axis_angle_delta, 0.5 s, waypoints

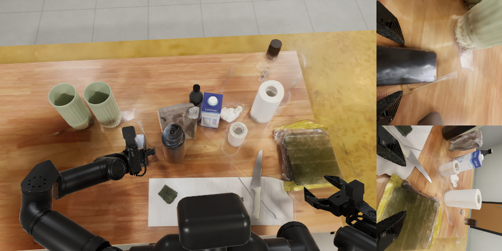R 263 -432 152, 74 35 -58, 40 -92 -4, 95. L 477 250 2, 50 6 -87, 13 -99 1, 95. Camera 8 52 1235, 43 -3 -90, -6 -100 0

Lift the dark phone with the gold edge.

left position: 0.0 0.1 -0.5; rotation: 0.80 0.58 -0.16 0.2; gripper: 9.2
